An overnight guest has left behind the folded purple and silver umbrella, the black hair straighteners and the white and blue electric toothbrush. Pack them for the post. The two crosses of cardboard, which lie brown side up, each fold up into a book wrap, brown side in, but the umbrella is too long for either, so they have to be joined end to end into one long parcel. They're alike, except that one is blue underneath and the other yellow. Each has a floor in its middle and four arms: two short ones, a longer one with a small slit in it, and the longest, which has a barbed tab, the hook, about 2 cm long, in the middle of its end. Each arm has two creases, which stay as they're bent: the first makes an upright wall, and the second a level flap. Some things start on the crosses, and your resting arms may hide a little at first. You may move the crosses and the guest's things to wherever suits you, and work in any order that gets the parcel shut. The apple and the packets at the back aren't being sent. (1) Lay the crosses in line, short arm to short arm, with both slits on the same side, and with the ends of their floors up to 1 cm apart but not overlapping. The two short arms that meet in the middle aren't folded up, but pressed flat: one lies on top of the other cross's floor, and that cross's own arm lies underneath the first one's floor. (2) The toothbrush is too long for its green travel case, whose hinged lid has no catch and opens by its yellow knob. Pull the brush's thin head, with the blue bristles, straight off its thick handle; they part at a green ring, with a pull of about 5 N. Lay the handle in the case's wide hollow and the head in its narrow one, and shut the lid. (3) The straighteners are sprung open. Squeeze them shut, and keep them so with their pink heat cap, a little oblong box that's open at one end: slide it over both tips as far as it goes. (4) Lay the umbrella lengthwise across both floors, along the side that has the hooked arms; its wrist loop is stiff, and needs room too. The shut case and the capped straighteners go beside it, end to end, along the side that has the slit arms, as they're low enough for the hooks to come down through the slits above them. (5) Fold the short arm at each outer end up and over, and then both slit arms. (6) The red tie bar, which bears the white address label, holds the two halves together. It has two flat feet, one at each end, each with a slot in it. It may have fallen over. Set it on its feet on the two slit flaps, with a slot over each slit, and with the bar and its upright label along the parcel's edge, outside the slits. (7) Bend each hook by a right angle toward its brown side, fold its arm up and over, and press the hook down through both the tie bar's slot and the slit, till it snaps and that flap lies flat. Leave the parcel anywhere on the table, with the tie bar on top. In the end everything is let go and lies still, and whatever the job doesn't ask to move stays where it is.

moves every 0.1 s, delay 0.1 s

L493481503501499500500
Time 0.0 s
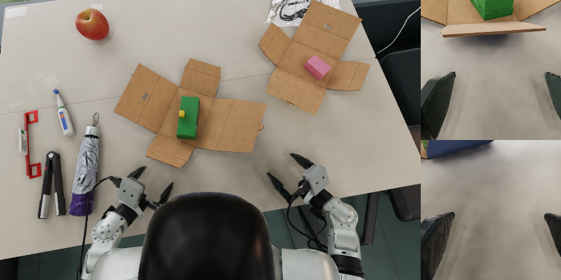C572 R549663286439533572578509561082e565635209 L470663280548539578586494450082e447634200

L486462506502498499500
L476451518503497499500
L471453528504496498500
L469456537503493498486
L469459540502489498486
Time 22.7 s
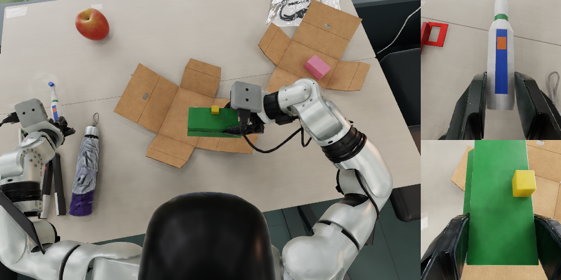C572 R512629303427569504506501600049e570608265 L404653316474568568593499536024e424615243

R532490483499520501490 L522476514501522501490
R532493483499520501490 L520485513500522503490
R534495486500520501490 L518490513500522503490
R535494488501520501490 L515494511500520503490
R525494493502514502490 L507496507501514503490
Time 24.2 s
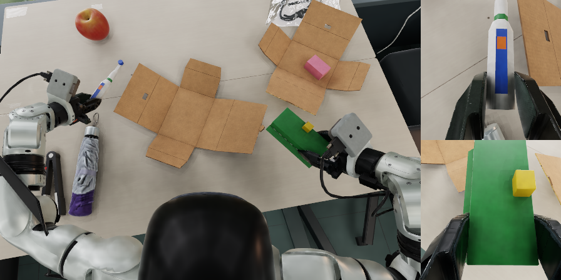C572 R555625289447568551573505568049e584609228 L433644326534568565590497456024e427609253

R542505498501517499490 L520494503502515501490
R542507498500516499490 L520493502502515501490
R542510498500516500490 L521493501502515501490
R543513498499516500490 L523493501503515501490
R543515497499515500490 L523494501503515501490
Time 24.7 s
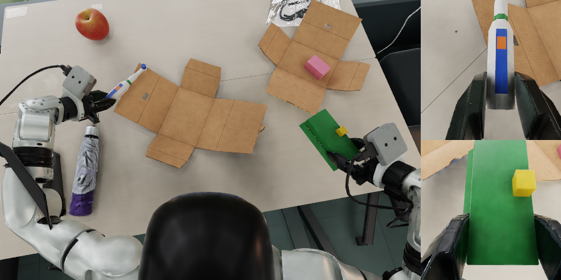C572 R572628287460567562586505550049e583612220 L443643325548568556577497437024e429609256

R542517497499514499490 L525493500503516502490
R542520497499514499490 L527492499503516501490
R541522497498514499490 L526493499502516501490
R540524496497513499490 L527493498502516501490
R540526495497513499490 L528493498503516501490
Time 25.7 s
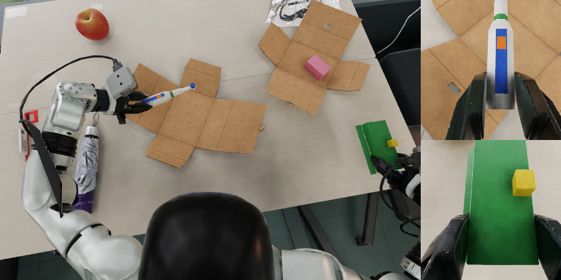C572 R604643286486566574599507513049e581619219 L468643320568567528540497408024e434611263

R538528493497512499490 L533493493503517500490
R537527493496512499490 L533493492503516500490
R524520493496508499490 L534492490503516501490
R512513493496503499490 L537492488503517501490
R504505495497500498490 L536493489502516500490
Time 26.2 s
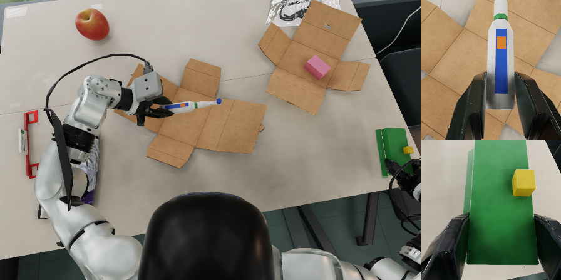C572 R618652285497566575600508497049e581620224 L483642315573567510516497401024e438611267

R501503496497499499490 L535494488502515500490
R501502497497499499490 L536493486503514500490
R501502497497499499490 L537493485503515501490
R501502497 L525493491503510500490
R500501498 L524494492503509500490
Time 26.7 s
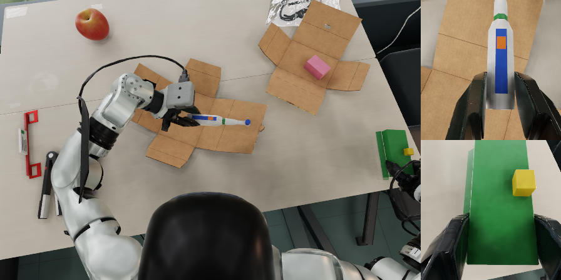C572 R618653284497567574600507497049e581620224 L499641308574567493494497400024e443612272

L529493489503511500490
L535493486503513500490
L524494491503509500490
L519494494503507500490
L519494495503507500490
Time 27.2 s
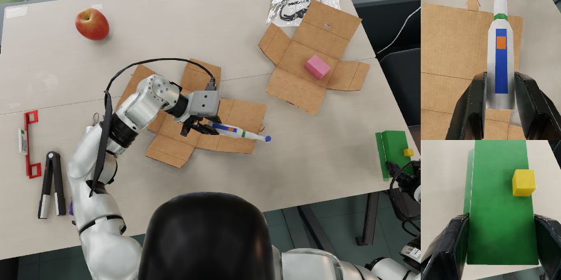C572 R618653283498568573600507497049e581620224 L510641302572567482479497402024e449613275

L519493495503507500490
L514495497503505500490
L512495498503504500490
L511494499503503499490
L509494499502503499490
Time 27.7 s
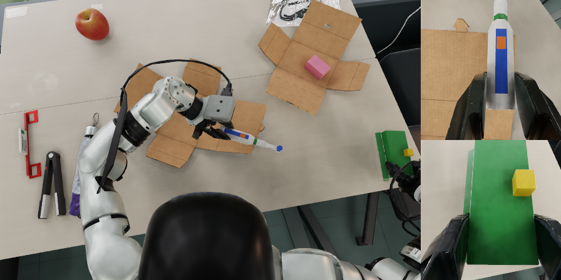C572 R618653283498568573600507497049e581620224 L517641298570567476470497405024e454612277

L508494500502503500490
L509494500503503500490
L509494500503503500490
L506494501503502499490
L503494502503501499490
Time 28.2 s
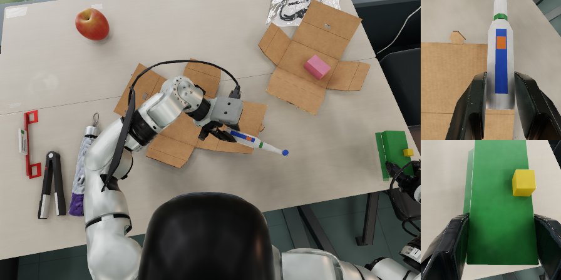C572 R618653283498568573600507497049e581620224 L520641297569567473467497406024e456612278

L502494503503501499490
L502494503503501499490
L502494503503501499490
L502494502
L501495502
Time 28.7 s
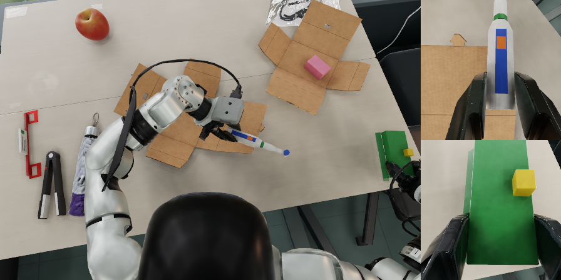C572 R618653283498568573600507497049e581620224 L520640297569567474466498406024e457612278

L501497501
L501498501
hold
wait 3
R496504502
R492507505
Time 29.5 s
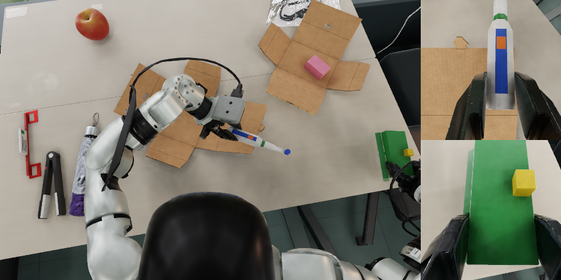C572 R618653283497568573600507497049e581620224 L520639298569567474466499406024e457612278

R492511505
R494513503
R492510502
R489508502
R487510500
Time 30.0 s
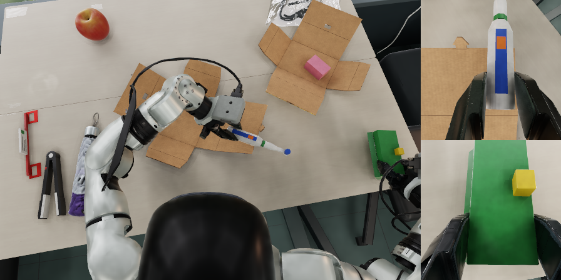C572 R615657285497568573600506498049e580623223 L520639298569567474466499406024e457612278

R488510499
R489510500
R489510501
R490511501
R491511500
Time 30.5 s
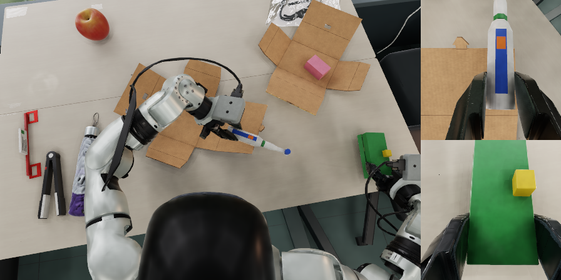C572 R610661285498569573600506498049e578626221 L520639298569567474466499406024e457612278

R493510500
R495510500
R495510500
R496510500
R497509500
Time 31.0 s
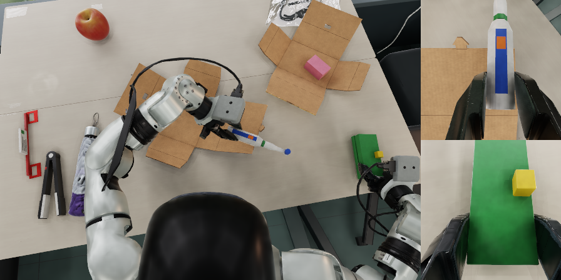C572 R608664285497568573600506498049e576628220 L520639298569567474466499406024e457612278

R498507500
R498506499
R498506498
R498506498
R498506498
R498506498
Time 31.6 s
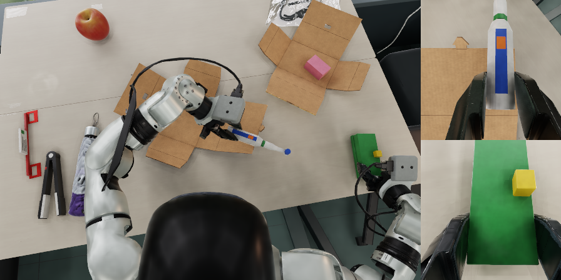C572 R608665286498568574600505499049e576629220 L520639298569567474466499406024e457612278

R498506497498501502490
R498506497498501502490
R498506497
R498505497
R498505497
R498505497
R499505497
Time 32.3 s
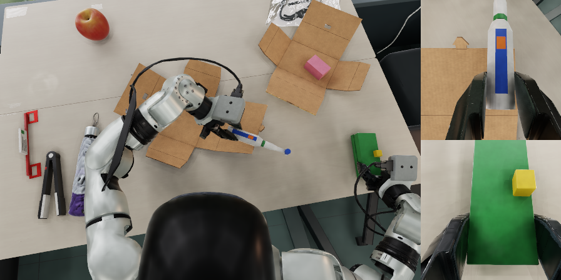C572 R608665286498567574600505498049e576629220 L520639298569567474466499406024e457612278

R499505497
R499505497
R499505497
R498505497
R498505497
R499505497499500502520
R499505497499500502520
R500504498499501501512
R501504497
hold
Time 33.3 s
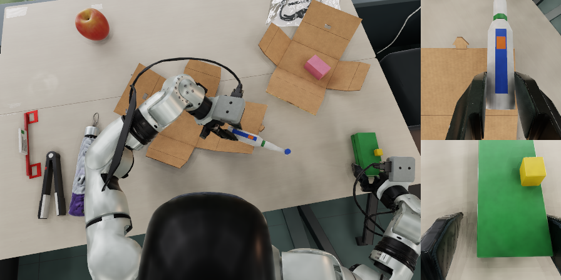C572 R607667285497569572600508497067e576629220 L520639298569567474466499406024e457612278

R502494503
R502486502
R502478501
R500473500
R498472501
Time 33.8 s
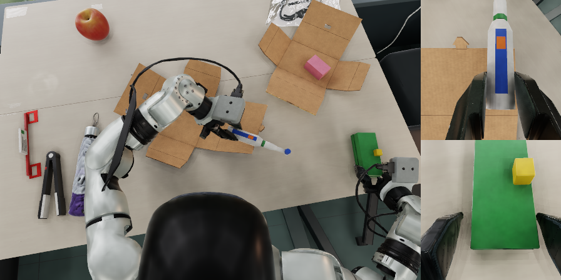C572 R608664284498570572600506497067e576628219 L520639298569567474466499406024e457612278

R507473508506499500467
R516473515511500499467
R514482515512501499481
R508491511510501498500
R502496509509500498500
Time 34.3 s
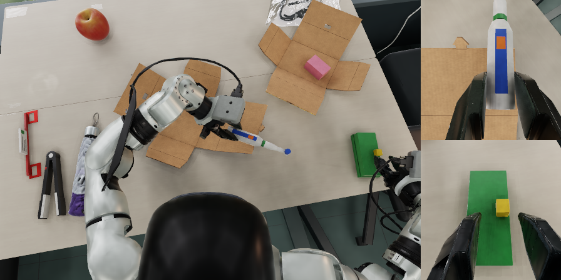C572 R611655288499562579600505497035e578626221 L520639298569567474466499406024e457612278

R501497509508500498500
R501497506505500498500
R501497504503500498500
R501498502
R500499502
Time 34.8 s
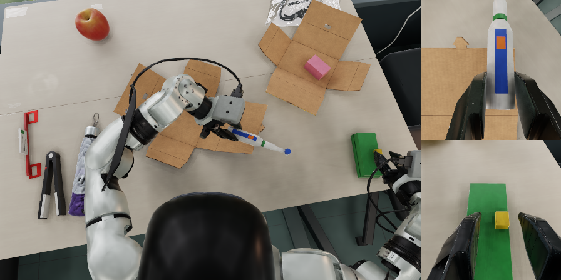C572 R611654290500555583600503498035e577628221 L520639298569567474466499406024e457612278

hold
hold
hold
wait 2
R502509505
R503518509500500499500
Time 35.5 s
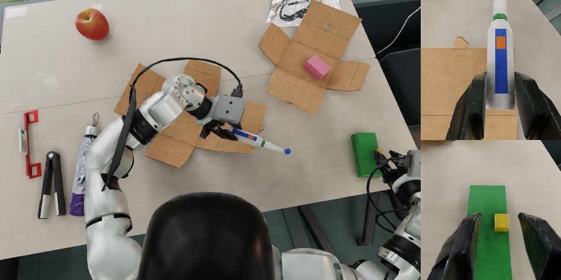C572 R612654291500554584600503498035e577628222 L520639298569567474466499406024e457612278

R503519507
R502515502
R501508500
R500504500
R499502500500500500471
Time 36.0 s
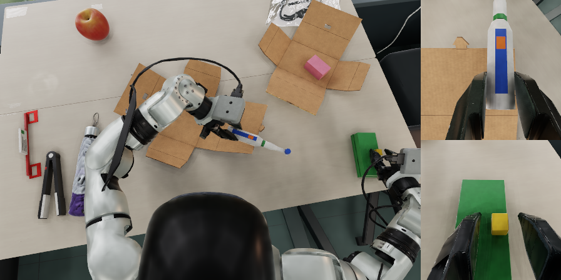C572 R613659293501555584600502498035e576630225 L520639298569567474466499406024e457612278

R499501501500499500471
R499500501500499500485
R499500500500499500493
R500500500500500500493
R500500500500500500493
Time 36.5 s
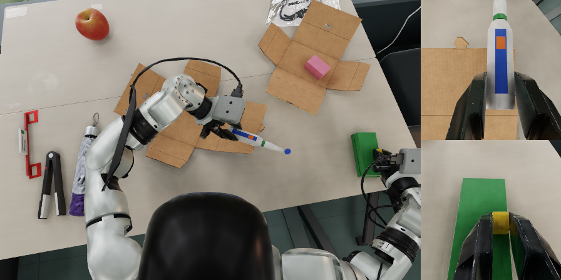C572 R613660294501554584600502498014e576630225 L520639298569567474466499406024e457612278

R498497500500500492490
R496494500500500485490
R494493500500500480490
R494493501500500479490
R494493501500500478490
R494493501500500478490
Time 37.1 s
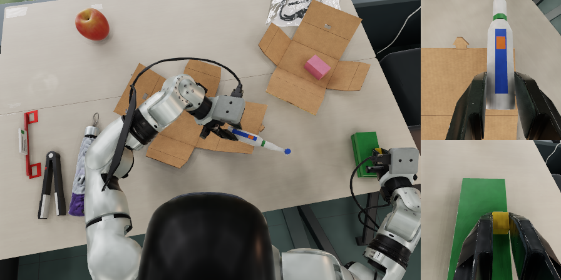C572 R611657293513553584598478498014e574632220 L520639298569567474466499406024e457612278

R493494501500500478490
R493494500500500478490
R493495500500500478490
R493495500500501478490
R493496500500501478490
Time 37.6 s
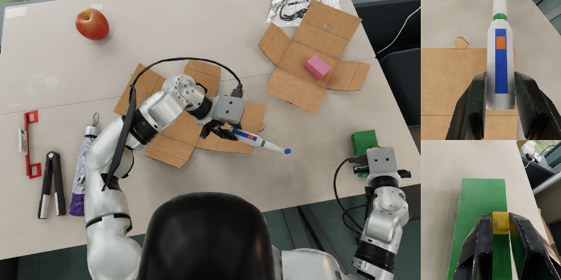C572 R608654294530547583585447499014e571633215 L520639298569567474466499406024e457612278

R493496500500501478490
R493497499500500478490
R492497499500501478490
R492498499500501477490
R492498499500501477490
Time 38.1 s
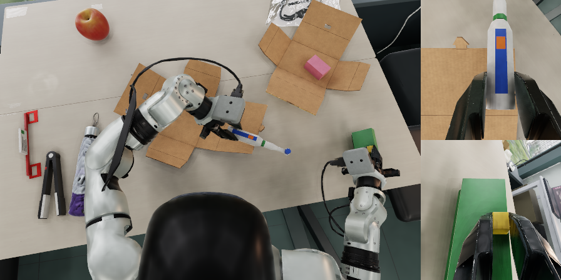C572 R605653294543535583564423500014e569634213 L520639298569567474466499406024e457612278

R495499499500500485490
R495499499500500486490
R494499499500500484490
R495499499501501486490
R495499499501501485490
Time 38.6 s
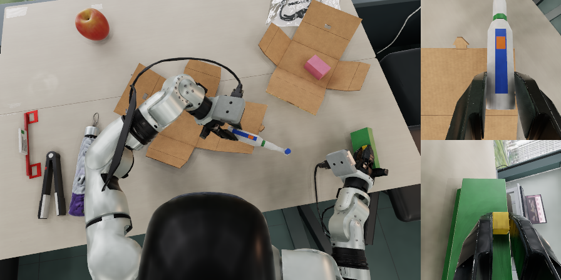C572 R602652294550524583542409501014e567635212 L520639298569567474466499406024e457612278

R494500499501501483490
R496499499500501486490
R498499499500500492490
R500499499501500496490
hold
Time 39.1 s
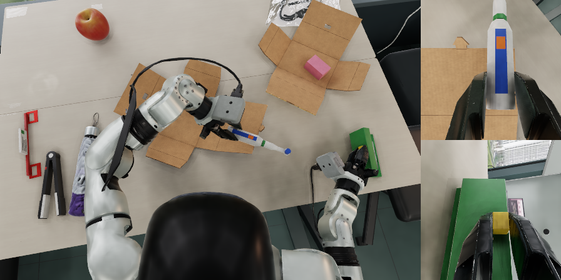C572 R600652294554516583527404501014e566636213 L520639298569567474466499406024e457612278

R500498500
R500498500
hold
hold
R500499500501500500514
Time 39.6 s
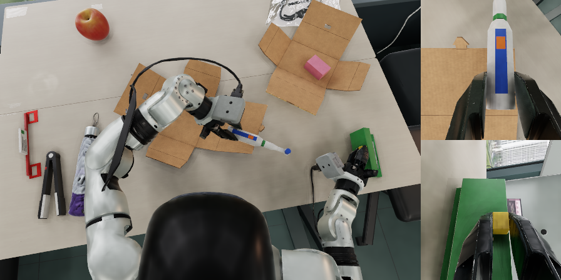C572 R600652294554515583525403501014e566636212 L520639298569567474466499406024e457612278

R500499500500500500512
R500499500500500500508
hold
hold
hold
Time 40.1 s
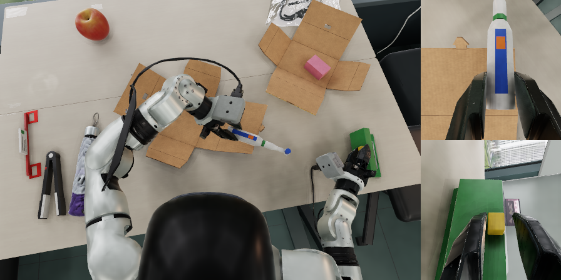C572 R600652294554514583525403500025e566636212 L520639298569567474466499406024e457612278

R494499490
R489498481
R490492485500500508500
R494487495499499515500
R497485500499498521500
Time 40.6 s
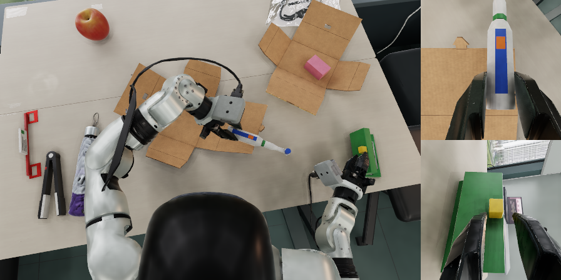C572 R597651289553518583529404502025e565634208 L520639298569567474466499406024e457612278

R498487499498498522500
R498487498497499523475
R498487499497499523475
R499487498497499522489
R500488498497499522500
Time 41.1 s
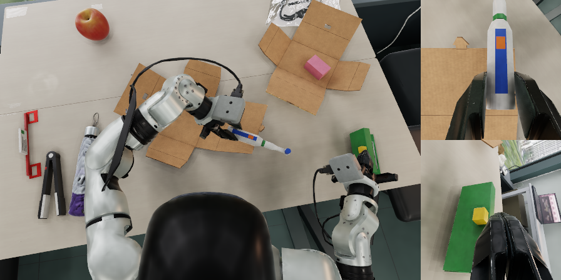C572 R597645289543536583558419505000e568632207 L520639298569567474466499406024e457612278

R503489499497499522500
R507491500497499523500
R517497502497499523500
R525502502497499523500
R530503503497499523500
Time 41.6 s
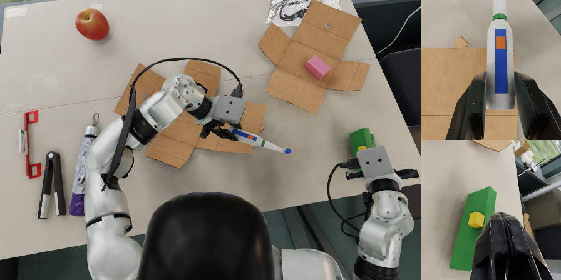C572 R600641290526551582581442510000e572629212 L520639298569567474466499406024e457612278

R530503503497499523500
R531503503497500523500
R530503503497500524500
R523512502498500518500
R515520500499500513500
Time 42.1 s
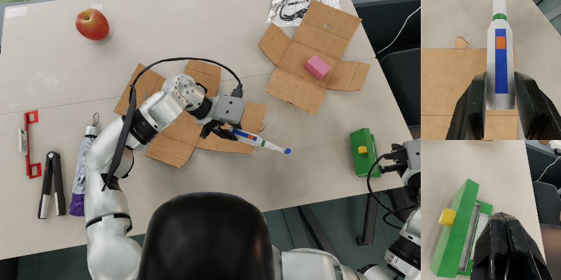C572 R612643292507560580595471513000e579625221 L520639298569567474466499406024e457612278

R507524499499500508500
R504516500500500505500
R502512500
R501510500
R500510500
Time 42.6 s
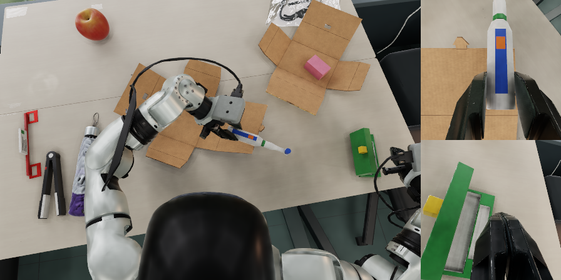C572 R615650292501561579597481513000e579625225 L520639298569567474466499406024e457612278

R501509501
R501508501
R501508501
R501508501
R501505501
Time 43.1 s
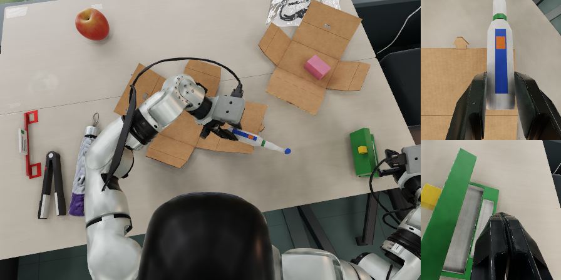C572 R615655292501561579597481514000e578626225 L520639298569567474466499406024e457612278

R501502501
R501500501
R501500501
hold
hold
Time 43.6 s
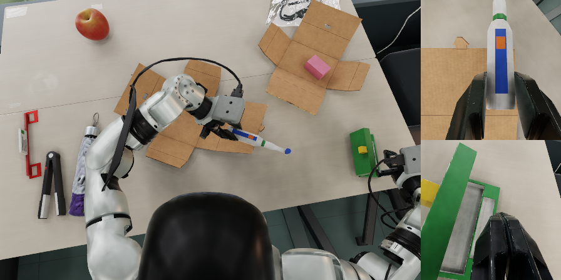C572 R615656292501561579597481514000e578627225 L520639298569567474466499406024e457612278

hold
hold
hold
R496499499499501500500
R492500498499502501500
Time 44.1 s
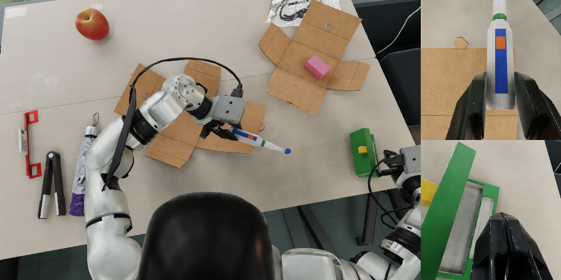C572 R615656292501561579597481513000e578627225 L520639298569567474466499406024e457612278

R488498499
R488497500
R487494501
R487493500
R486492500
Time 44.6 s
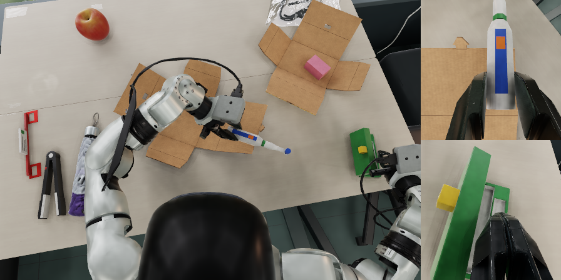C572 R611655292502562578597481512000e577628222 L520639298569567474466499406024e457612278

R485493500
R486495501
R487497500
R490498500
R494499499
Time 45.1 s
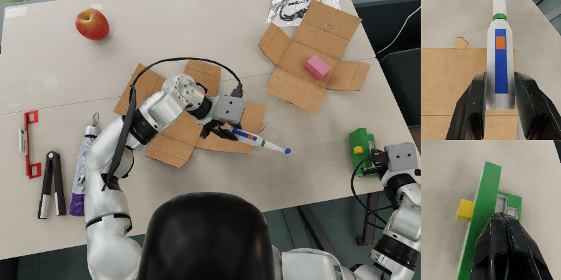C572 R605653292502562578597481512000e576629220 L520639298569567474466499406024e457612278

R494500499
R493501499
R491502499
R492502499
R495502498
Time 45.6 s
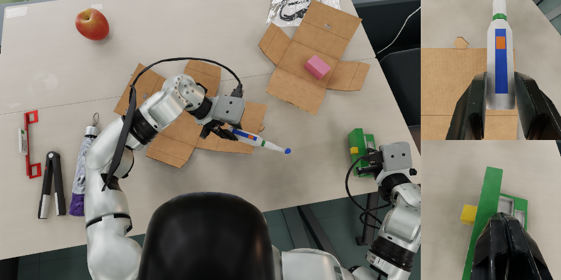C572 R602653292503562579597481512000e575630219 L520639298569567474466499406024e457612278

R497502498
R499502498
R499502499
R499501499
R499502498
R499502499
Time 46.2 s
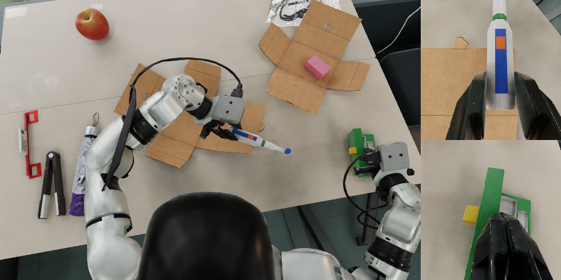C572 R601653292502561579597481512000e574630219 L520639298569567474466499406024e457612278

hold
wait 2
R506500498
R510499498499500500500
R512498498
R508499498
